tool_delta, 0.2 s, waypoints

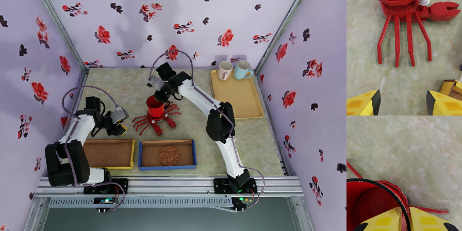R -66 807 593, -45 86 26, 52 1 85, 7. L -242 854 451, 55 78 30, 47 2 -88, 46. Camera 949, 1 86 51, 100 -1 0

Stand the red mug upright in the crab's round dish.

R508497488500505499493 L500500500500500500501
